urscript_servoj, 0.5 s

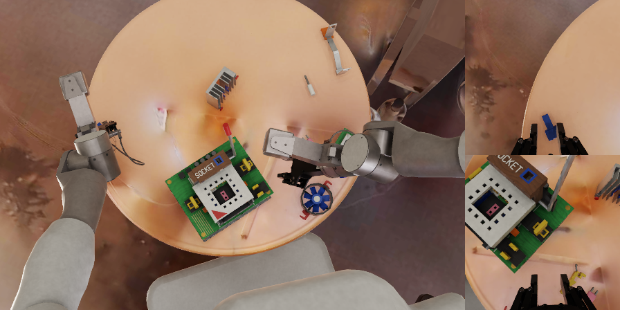R joints 55 51 -116 -92 56 12 -3, 327 -150 95, 26 43 -87, 86 -52 0, 31. L joints -35 12 58 -37 -66 24 23, 544 201 32, 50 2 -87, 3 -100 0, 25. Camera 113 32 1304, 22 -7 -97, -30 -95 0
servoj([0.9674, 0.8895, -2.0226, -1.6106, 0.9720, 0.2075, -0.0558]) # right
rq_move(142) # right
servoj([-0.6178, 0.2097, 1.0099, -0.6500, -1.1500, 0.4185, 0.3969]) # left
rq_move(163) # left

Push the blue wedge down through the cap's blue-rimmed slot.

rq_move(143) # right
servoj([-0.6618, 0.1370, 1.0313, -0.4804, -1.1275, 0.3776, 0.3193]) # left
rq_move(165) # left
